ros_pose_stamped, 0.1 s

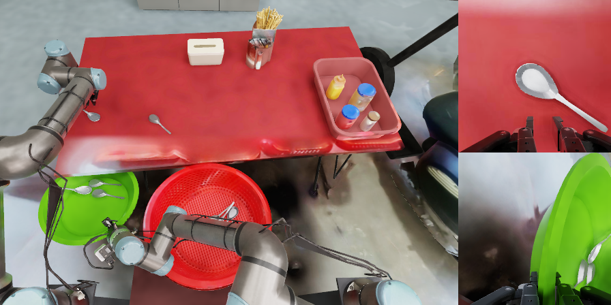R 282 413 -28, 43 50 -75, 57 49 66, 18. L 839 585 51, 1 0 -100, -5 100 0, 26. Camera -2 -2 1078, 49 -4 -87, -2 -100 3
right_pose: {position: {x: 0.2818, y: 0.4126, z: -0.0277}, orientation: {x: 0.373, y: 0.858, z: 0.337, w: 0.105}}
right_gripper: {position: 0.0180}
left_pose: {position: {x: 0.8389, y: 0.5849, z: 0.0513}, orientation: {x: -0.023, y: 1.000, z: 0.000, w: 0.007}}
left_gripper: {position: 0.0255}

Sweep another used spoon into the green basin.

right_pose: {position: {x: 0.2818, y: 0.4126, z: -0.0279}, orientation: {x: 0.373, y: 0.858, z: 0.337, w: 0.105}}
right_gripper: {position: 0.0002}
left_pose: {position: {x: 0.8403, y: 0.5861, z: 0.0494}, orientation: {x: -0.024, y: 1.000, z: 0.000, w: 0.006}}
left_gripper: {position: 0.0259}
